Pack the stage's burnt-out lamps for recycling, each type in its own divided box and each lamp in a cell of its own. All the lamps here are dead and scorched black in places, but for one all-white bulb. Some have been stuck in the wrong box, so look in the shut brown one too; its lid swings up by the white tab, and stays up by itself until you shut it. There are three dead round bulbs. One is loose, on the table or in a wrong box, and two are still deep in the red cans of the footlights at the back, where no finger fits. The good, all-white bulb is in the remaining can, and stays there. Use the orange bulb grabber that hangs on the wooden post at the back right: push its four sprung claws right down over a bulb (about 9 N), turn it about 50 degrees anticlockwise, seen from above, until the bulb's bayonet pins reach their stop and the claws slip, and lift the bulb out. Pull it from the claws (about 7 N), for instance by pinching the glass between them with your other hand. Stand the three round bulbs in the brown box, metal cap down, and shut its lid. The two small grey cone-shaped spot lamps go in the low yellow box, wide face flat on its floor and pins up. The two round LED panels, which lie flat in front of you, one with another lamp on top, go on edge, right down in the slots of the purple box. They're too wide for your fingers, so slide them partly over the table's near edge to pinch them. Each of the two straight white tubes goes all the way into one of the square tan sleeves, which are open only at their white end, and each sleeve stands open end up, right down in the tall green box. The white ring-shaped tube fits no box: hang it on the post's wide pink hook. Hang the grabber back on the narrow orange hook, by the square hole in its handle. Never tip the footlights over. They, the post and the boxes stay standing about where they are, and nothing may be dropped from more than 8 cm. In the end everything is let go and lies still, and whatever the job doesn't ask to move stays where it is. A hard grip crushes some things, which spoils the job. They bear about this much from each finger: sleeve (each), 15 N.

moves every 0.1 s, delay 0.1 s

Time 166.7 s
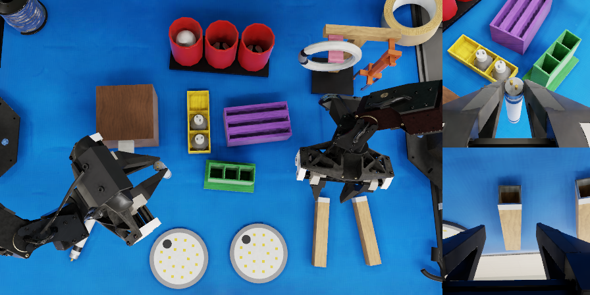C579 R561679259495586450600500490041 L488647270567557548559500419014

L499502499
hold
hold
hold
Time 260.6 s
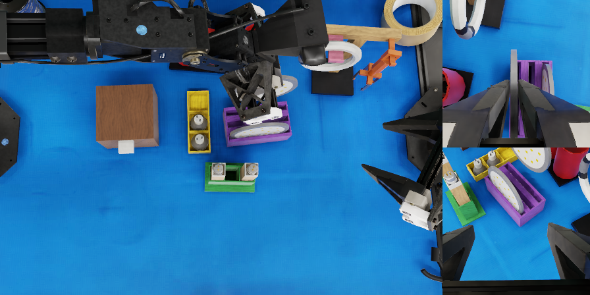C579 R561629274430558542551500586060 L532645301559580508514500401005

L504528497500502501496
L509516497500502498496
L509509497
L507509497
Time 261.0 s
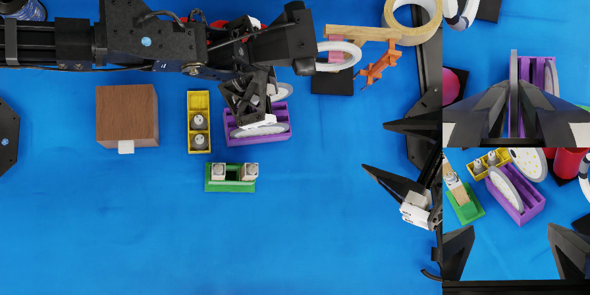C579 R561629274430558542551500586061 L533648301560580508514499401005

L506510497
L506509497
L506509497
L506510497
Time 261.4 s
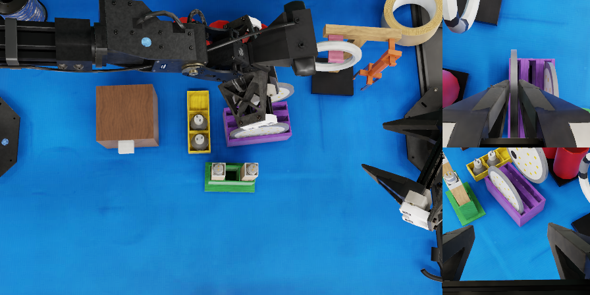C579 R561629274430558542551500586061 L533649301560580507513500401005

L505506498
L503502498
L502500498
L502498498
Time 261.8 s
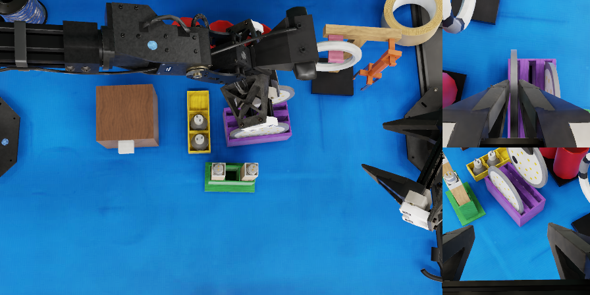C579 R561629274430558542551500586061 L534650301560580507512500401005

L502499499
hold
L501498500
L501497500
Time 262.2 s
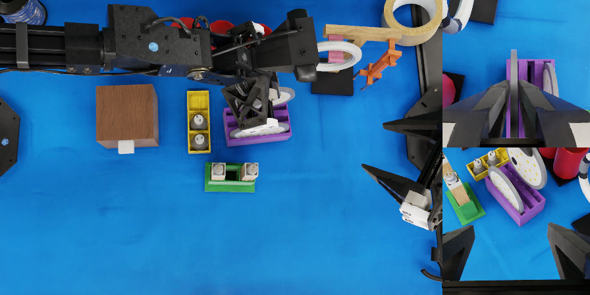C579 R561629274430558542551500586061 L534651301560580507512500401005

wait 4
L500499499
L500499498
hold
hold
hold
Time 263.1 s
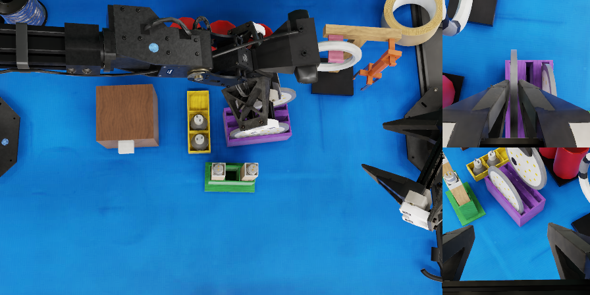C579 R561629274430558542551500586061 L534650300560580507512500401005

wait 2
L500504500500499501496
L500507500
L500511499500500502496
L500510500
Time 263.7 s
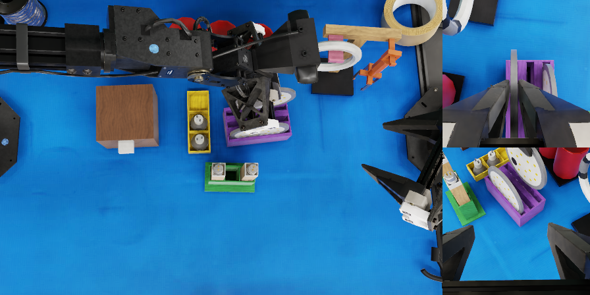C579 R561629274430558542551500586061 L534651300559580507512500401005

L500510500499500502496
L500512500
L499513500500500503496
L499513501
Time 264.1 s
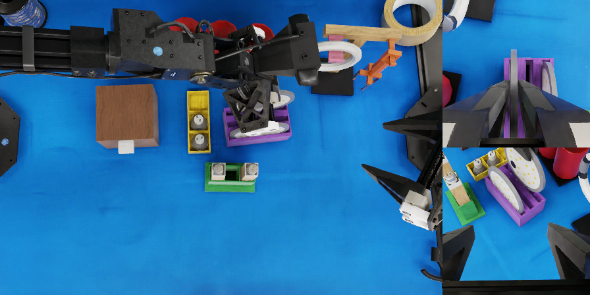C579 R561629274430558542551500586061 L534654300558581507512500401005

L499510500
L499507501
L500505500
L500505500
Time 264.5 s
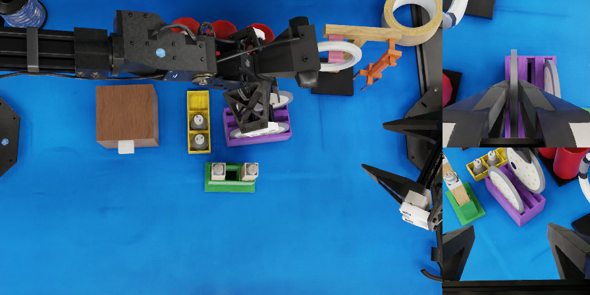C579 R561629274430558542551500586061 L534655300557582507512500401005

L500504500
L499505500
L500504500
L500503500
hold
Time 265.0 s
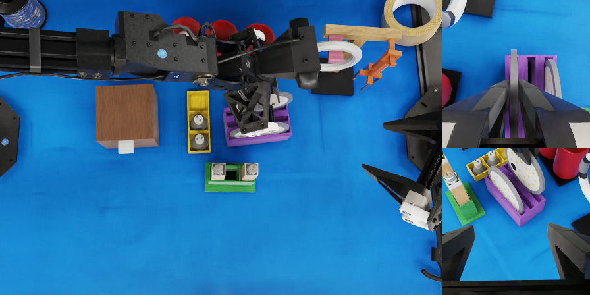C579 R561629274430558542551500586061 L534656300557582507512500401005

hold
hold
L497507500499500502496
L495514500
L495514501
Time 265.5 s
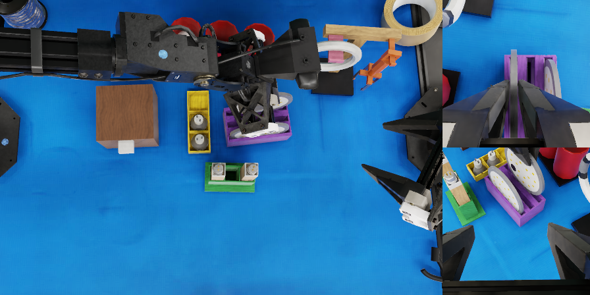C579 R561629274430558542551500586061 L534657300557582507512500401005

L495516501
L496516501
L496515501
L496513501
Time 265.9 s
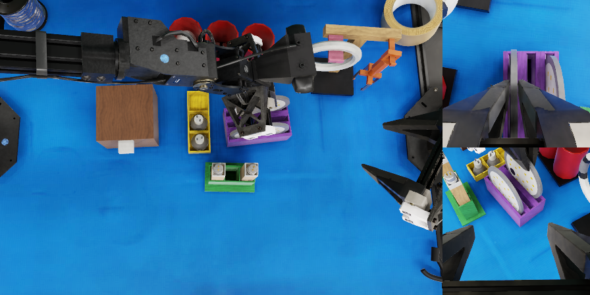C579 R561629274430558542551500586061 L534660300557582507512499401005

L496512501499500501496
L496513501
L496513501
L497509502499500500496
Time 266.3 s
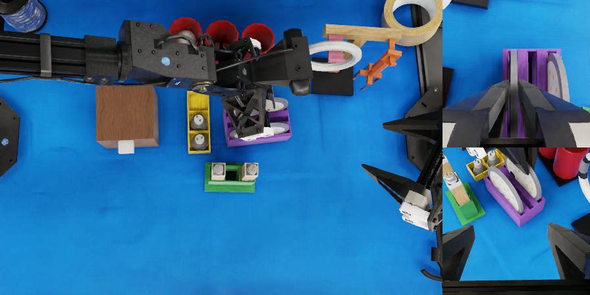C579 R561629274430558542551500586061 L534663300557582506512499401005

L500505501
L499504501
L499502501
hold
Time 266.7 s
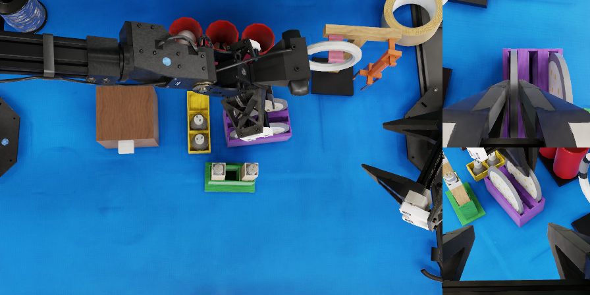C579 R561629274430558542551500586061 L534664300557582506512498401005

hold
L498502500
hold
L498501500
L499502500
hold
hold
L499502500
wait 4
L500499500500500499514
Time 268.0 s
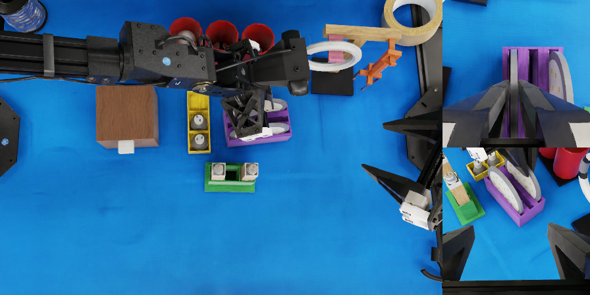C579 R561629274430558542551500586061 L533665300557582505512498401005

L500500500500500499513
L501499500500500499510
L501498501
hold
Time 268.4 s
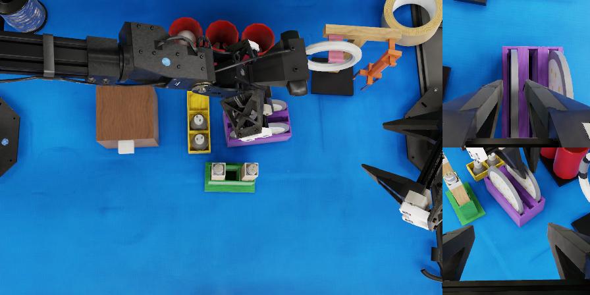C579 R561629274430558542551500586061 L533665300557582505512498401016

hold
L499487500500500498500
L497476500501500497500
L484456494501500499500
L472442487501500501500
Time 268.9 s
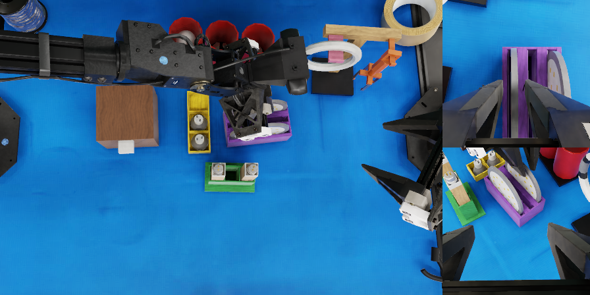C579 R561629274430558542551500586061 L532660300557582506512498401016

L459442473500501502508
L452448461499503503508
L445457457499503503511
L441461458499502503507
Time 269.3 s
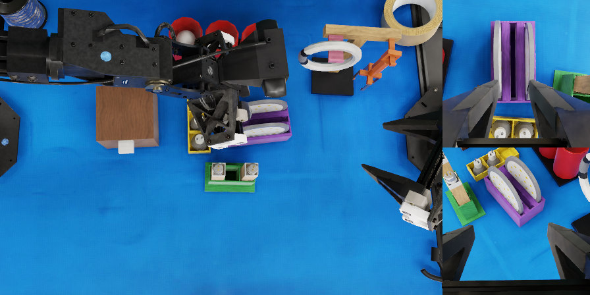C579 R561629274430558542551500586061 L517641289555584504510498401026

L435469463500502503511
L432474467500502503508
L427483473500501503512
L425490478501501503508
